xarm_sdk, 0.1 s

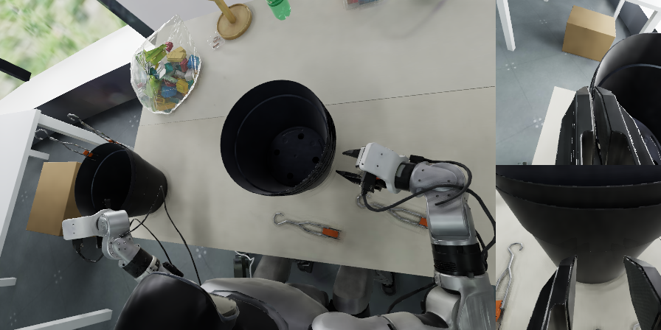R 298 -115 135, 25 92 -31, 96 -27 0, 34. L 105 523 185, -6 92 -39, 96 16 23, 3. Camera 155 -204 718, 20 46 -87, 13 -89 -44
right.set_servo_cartesian([298.3, -115.0, 135.4, -179.7, -72.1, 74.3])
right.set_gripper_position(349)
left.set_servo_cartesian([105.3, 522.5, 184.6, 149.1, -63.2, 127.8])
left.set_gripper_position(27)

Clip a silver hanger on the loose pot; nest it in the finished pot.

left.set_servo_cartesian([106.5, 522.3, 183.3, 149.7, -62.9, 127.3])
left.set_gripper_position(176)
